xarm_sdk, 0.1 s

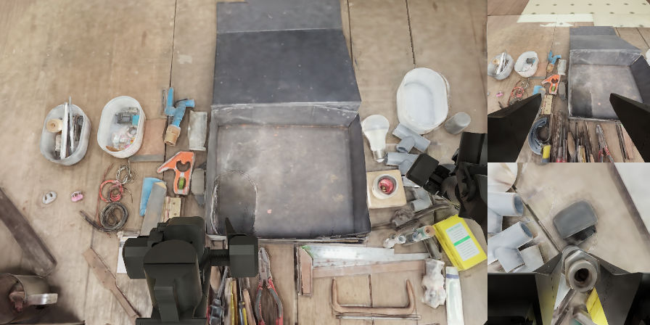R 472 -300 37, 25 -20 -95, -58 -81 2, 28. L 357 197 278, 75 3 -66, 3 -100 -1, 86. Camera 272 95 895, 29 5 -96, 1 -100 -5
right.set_servo_cartesian([472.3, -299.9, 36.6, 178.9, -18.6, -35.3])
right.set_gripper_position(276)
left.set_servo_cartesian([357.2, 197.4, 278.0, -179.1, -48.4, 0.8])
left.set_gripper_position(846)

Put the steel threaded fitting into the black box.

right.set_servo_cartesian([471.2, -299.0, 44.4, 179.1, -19.6, -34.9])
right.set_gripper_position(0)
